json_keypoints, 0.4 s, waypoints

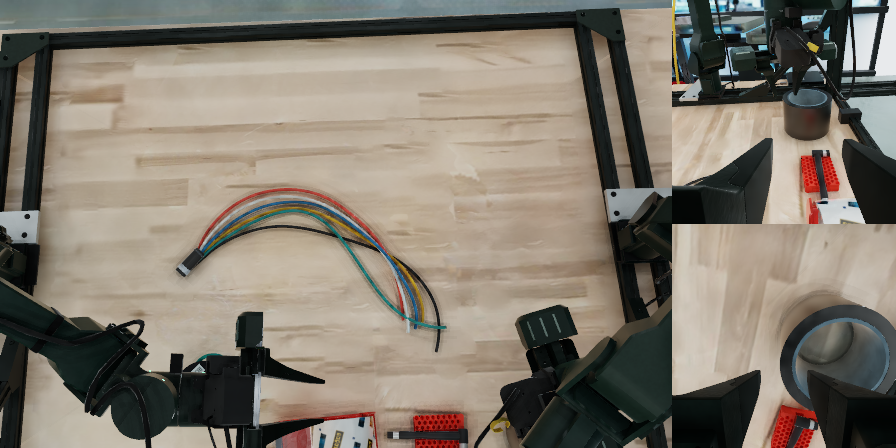R -207 -278 100, -1 -1 -100, -97 -24 1, 37. L -209 17 192, -5 -98 -18, -100 5 -3, 37. Camera -234 -5 953, 29 -1 -96, -4 -100 0
{"right": {"points": [-205.4, -276.7, 220.3, -178.9, -271.3, 100.0, -234.2, -284.8, 100.7]}, "left": {"points": [-202.9, 135.4, 212.8, -237.1, 18.9, 190.7, -180.2, 15.8, 192.5]}}

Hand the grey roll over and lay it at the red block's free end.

{"right": {"points": [-166.7, -277.2, 272.8, -139.3, -272.0, 152.6, -195.6, -285.8, 153.1]}, "left": {"points": [-202.9, 135.3, 212.9, -237.4, 18.9, 190.7, -179.8, 15.8, 192.5]}}
